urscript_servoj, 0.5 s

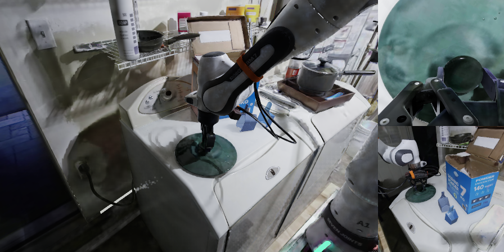R joints -6 2 19 -142 -2 143 -46, 461 108 42, 0 1 -100, -88 48 0, 53. Camera 13 527 558, 66 -49 -57, -60 -80 1
servoj([-0.1078, 0.0294, 0.3308, -2.4757, -0.0309, 2.5039, -0.8083])
rq_move(100)

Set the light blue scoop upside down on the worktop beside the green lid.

servoj([-0.1068, 0.0055, 0.3320, -2.4665, -0.0257, 2.4711, -0.8049])
rq_move(35)
